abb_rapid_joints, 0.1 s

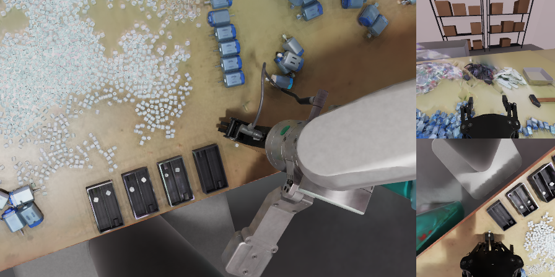R joints 100 31 -138 -127 14 35 38, 215 -141 16, -1 -1 -100, 63 77 -1, 3. L joints -11 16 -1 -116 -18 52 0, 570 232 254, 96 -13 -26, -14 -99 -1, 70. Camera 346 94 694, -16 -26 -95, -27 -91 30
T_ROB_R: MoveAbsJ [100.2,30.7,-138.2,-127.3,13.7,35.2,38.3], vmax, fine, tool0;
T_ROB_R: g_MoveTo 3.1;
T_ROB_L: MoveAbsJ [-11.3,15.6,-1.1,-115.7,-17.6,51.6,-0.5], vmax, fine, tool0;
T_ROB_L: g_MoveTo 70.0;

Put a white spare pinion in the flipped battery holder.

T_ROB_R: MoveAbsJ [96.8,34.9,-132.7,-128.7,15.1,42.3,40.0], vmax, fine, tool0;
T_ROB_R: g_MoveTo 0.0;
